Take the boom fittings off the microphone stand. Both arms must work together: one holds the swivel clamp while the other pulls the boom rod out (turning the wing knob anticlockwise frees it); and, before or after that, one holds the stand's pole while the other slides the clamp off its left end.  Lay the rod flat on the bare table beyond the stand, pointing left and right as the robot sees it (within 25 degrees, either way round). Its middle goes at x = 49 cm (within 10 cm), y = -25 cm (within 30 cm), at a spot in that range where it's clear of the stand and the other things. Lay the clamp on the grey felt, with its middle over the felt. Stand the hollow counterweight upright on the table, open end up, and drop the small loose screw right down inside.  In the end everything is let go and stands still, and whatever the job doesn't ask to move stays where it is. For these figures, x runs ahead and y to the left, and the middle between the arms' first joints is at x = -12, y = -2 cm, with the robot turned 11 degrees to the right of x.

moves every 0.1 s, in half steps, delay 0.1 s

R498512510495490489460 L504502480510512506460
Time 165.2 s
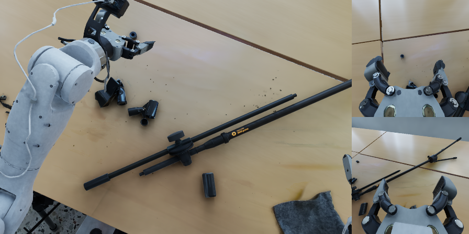C577 R601653270513530594599499487121e549676162 L476678350543559569585500448120e408669244

R497524521490482478460 L508504461518524514460
R499532527488480475460 L508510447520530519460
R499530527488478475460 L508508447520530519464
R499530525488478475467 L508510447519530517476
R499530525487478473482 L510510447521530517489
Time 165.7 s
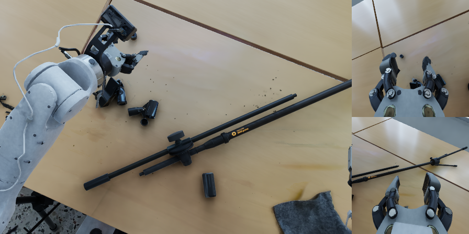C577 R600660275503538593597477507050e558673162 L479678340552553568569522431055e398668239

R497530526487478473495e559472490 L510510447521530517500
R499528527488478475500e568464485 L509510445519530517500
R499534525485478474500 L508510447520528519500
R499534525485478474500 L510510447520530519500
R497530526488478475500e562458500 L511510444519530517500
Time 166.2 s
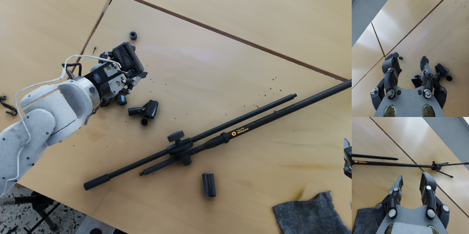C577 R599668282495549587585457529046e571666161 L481680327561549563544546422053e386664235

R499528527488478475500e567448497 L510510447519530517500
R501534522486478471500 L509510445519530517500
R500532524487476473500 L508508447519530517500
R497530526488478475500e551454518 L509510445519530517500
R499526527487478473500e553446519 L509510445519530517500
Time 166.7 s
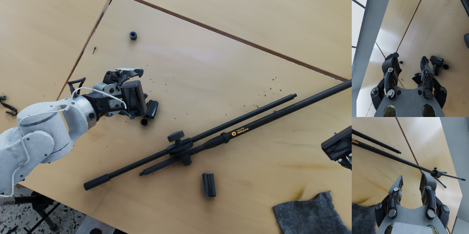C577 R598676289490559580566443550046e582658165 L483681315569547555515565426053e375657235

R501530522486478471500 L511510444519530517500
R501528526487478473500 L510508447520530519500
R499528527488478475500e531462536 L509508445519532517500
R500526529488478475500e532458536 L509508445519532517500
R503528525486478471500 L509510445519530517500
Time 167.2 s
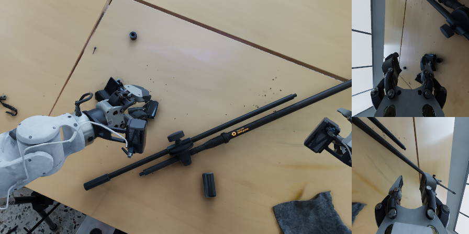C577 R598684295490570571539437568046e591648173 L486682302575549545484578440053e368649237

R499526527487478473500 L511508444521530517500
R498526528490478474500e516468543 L512510450521530517500
R498526528490478474500e518462542 L514514454519530517500
R503526525487478473500 L513518463519530517500
R501526526487478473500 L517520470521530517500
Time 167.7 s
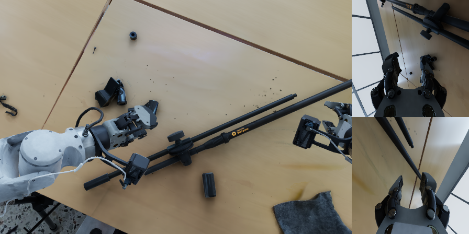C577 R598691301495579561508440579046e594641184 L489685290577553534459583463053e366644242

R498526528488478475500 L516528482521530517500
R498528528488478475500e504464551 L516532488519530517500
R500524524489480476500e504462547 L516536497519526517500
R503518521492482477500 L516532501515522513500
R502514519493486481500 L514528502511518510500
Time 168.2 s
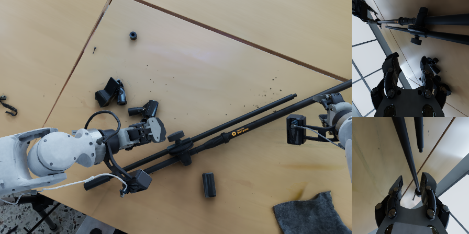C577 R598698307503585552481449584046e595635194 L493693287577559525441580490053e368644249

R501508511496492491500 L508514503507510506500
R500506509497494493500 L507512501504508505500
R502506508496494491500e502476519 L507514501507510506500
R498508510497494493500e501474522 L507516501507508506500
R504504509498494490500 L506514499505508506500
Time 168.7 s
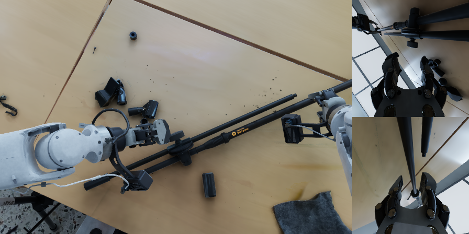C577 R597701309506587549471454584046e594632200 L495697288576562523437577501053e371644252

R502506508498494490500 L508514498505510506500
R498508510497492493500 L507512501506510504500
R499506507497494495500 L505510502504506503500
R502500504 L503506501
Re503486505
